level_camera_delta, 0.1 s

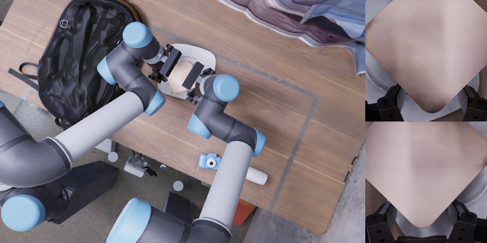R 44 1178 193, -29 94 17, 52 0 86, 58. L -51 1178 249, 29 94 -17, -50 0 -87, 58. Camera 1252, 0 100 5, 100 0 0

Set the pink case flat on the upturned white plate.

R503502521501499501499 L514503515500501499501
